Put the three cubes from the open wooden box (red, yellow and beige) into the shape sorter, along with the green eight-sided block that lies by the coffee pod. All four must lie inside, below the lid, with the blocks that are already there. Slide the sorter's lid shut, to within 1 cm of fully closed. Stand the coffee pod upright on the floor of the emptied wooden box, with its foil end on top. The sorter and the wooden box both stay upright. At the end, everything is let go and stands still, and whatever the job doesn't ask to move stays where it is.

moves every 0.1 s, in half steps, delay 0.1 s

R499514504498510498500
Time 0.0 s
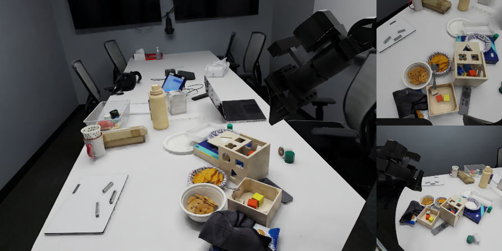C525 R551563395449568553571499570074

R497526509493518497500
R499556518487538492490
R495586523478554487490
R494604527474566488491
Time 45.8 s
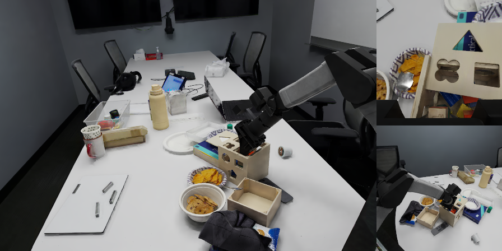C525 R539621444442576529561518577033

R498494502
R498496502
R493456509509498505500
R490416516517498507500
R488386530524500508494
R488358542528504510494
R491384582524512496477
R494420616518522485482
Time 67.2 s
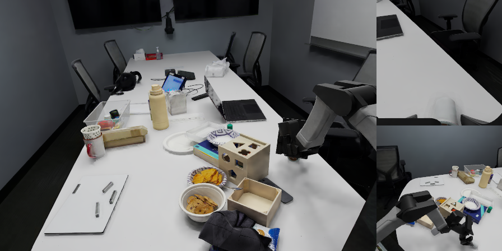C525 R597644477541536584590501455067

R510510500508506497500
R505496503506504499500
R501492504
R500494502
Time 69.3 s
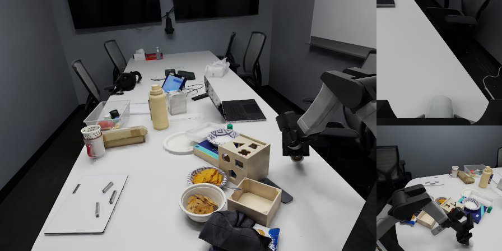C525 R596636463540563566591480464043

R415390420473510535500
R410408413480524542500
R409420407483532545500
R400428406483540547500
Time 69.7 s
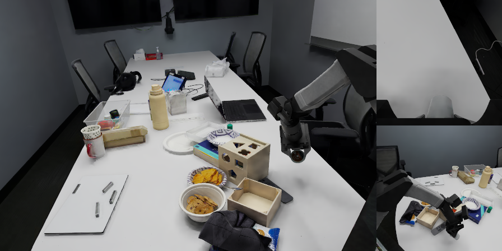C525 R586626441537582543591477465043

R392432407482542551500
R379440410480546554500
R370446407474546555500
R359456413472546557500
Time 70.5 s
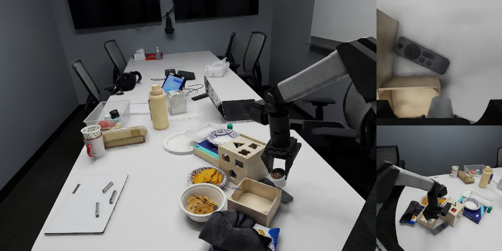C525 R554619408510600500580492441043

R438524489488522526500
R469524493490514514500
R487518492491510507500
R491504493495508505500
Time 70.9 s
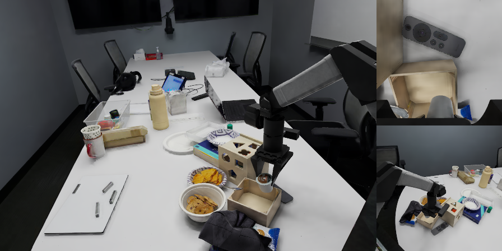C525 R547622408500600497576498436043

R493502495497506505500
R495502495496506503500
R495502495496506503500
R497502494496504503500
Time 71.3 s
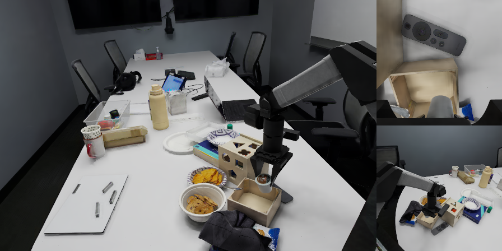C525 R546622408499600496575498434043

R499502494
R501504496
hold
hold
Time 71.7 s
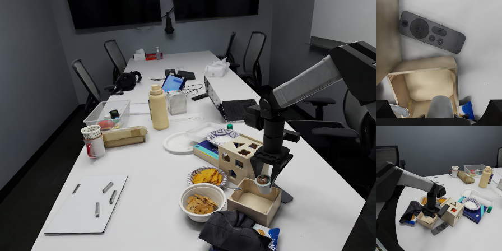C525 R546622407498600495575498433043

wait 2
R497518507
R493538509
R492566513
R492582513
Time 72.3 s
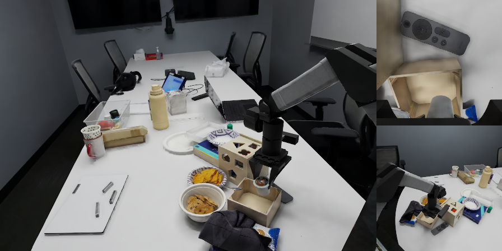C525 R545628409497600496575499433043

R492576511500500500500
R494562511
R493540509
R495530507
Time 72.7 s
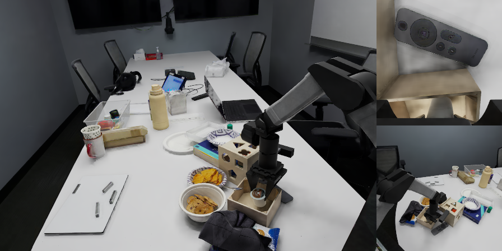C525 R544640410498600496575499433043

R495516507
R493504509
R494502511
R493502509
R494502511
R493502509
R493502509
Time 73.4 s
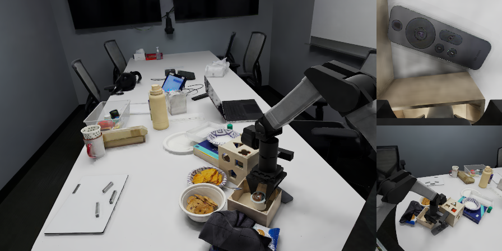C525 R544641410498600495575498433043

R495502509
R499502506504500501518
R501502506502500500518
R502502502502500500511
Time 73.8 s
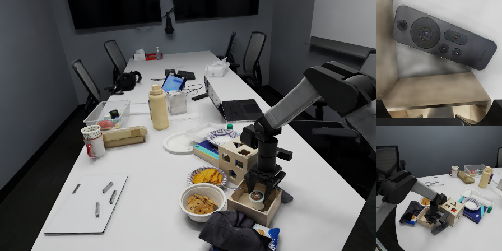C525 R542642411496600497575501433063

R506498497
R504494499
R504494499
R504494499
R501456504504500501500
R495420509509500505500
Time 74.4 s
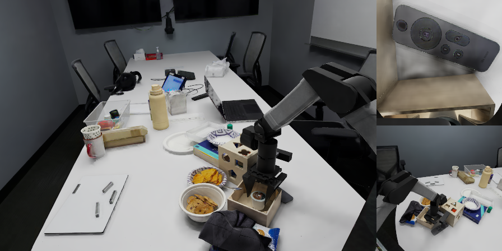C525 R543642411497600496575500433059

R504374499516500501500
R509344495524500498500
R527352476530502487500
R537378462533502477500
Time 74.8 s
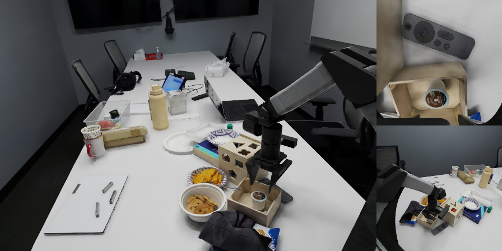C525 R545622408499600503575503433059

R538430460524502474500
R536468472518502473500
R525492490513504482500
R517496495508502489500
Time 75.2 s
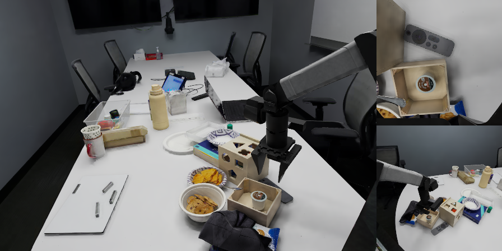C525 R550614402512599511575499434059

R508490501508502497500
R504488499
R502488498
R500486498
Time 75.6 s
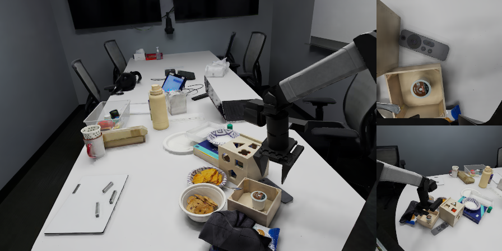C525 R551615402515598512574497433059

R496486501
R496492501
hold
hold
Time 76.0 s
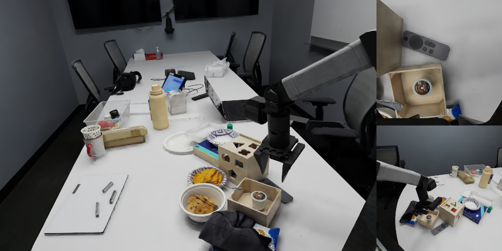C525 R551613402513598514574500433059

hold
hold
hold
hold
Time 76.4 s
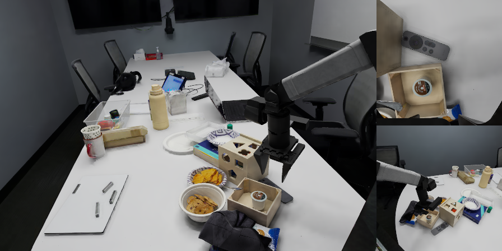C525 R551613402513598514574500433059

hold
hold
hold
hold
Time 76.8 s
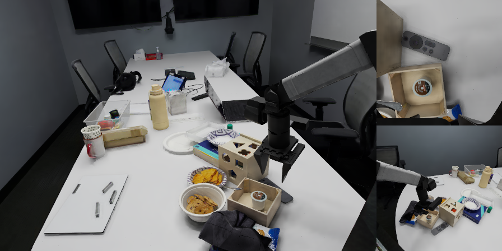C525 R551613402513598515574500433059

hold
hold
hold
hold
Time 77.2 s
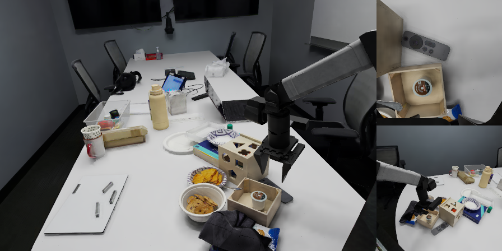C525 R551613402513598515574500433059

done
